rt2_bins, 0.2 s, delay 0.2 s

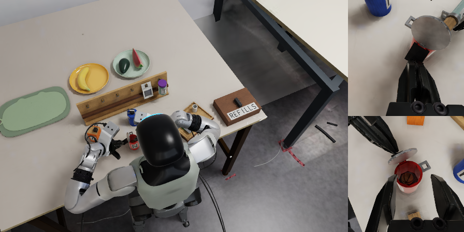R 234 32 97, 37 72 -59, 88 -47 -1, 40. L 235 101 70, 33 -66 -67, -89 -46 1, 0. Camera -331 101 1104, 49 -21 -84, -38 -93 1

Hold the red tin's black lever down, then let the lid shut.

0 129 89 122 123 133 99 74 127 126 140 127 128 128 255
